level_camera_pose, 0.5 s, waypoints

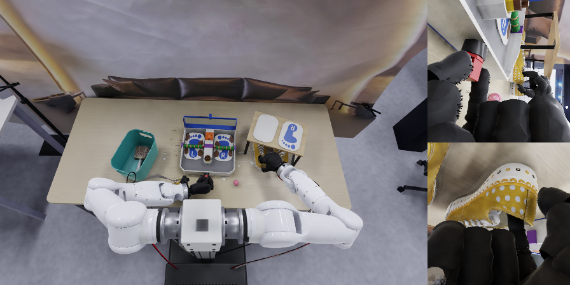R 276 1227 551, -45 89 2, 3 4 -100, 23, tips -41 -131 195, -21 -156 194, -42 -128 96, -29 -131 86, -8 -124 84. L -26 1245 479, 20 68 70, 97 -25 -3, 11, tips -6 145 195, -7 157 180, -28 134 93, -16 135 89, 2 128 78. Camera 1279, 1 87 49, 100 -1 0
R569807388455589502503504400023t500500500i500500500m500500500r500500500l500500500 L494811370520568570597475497011t500500500i500500500m500500500r500500500l500500500

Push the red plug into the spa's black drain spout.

R569807388455589502503504400026i501501499 L493811371519568571597475498029t492491505i497508505
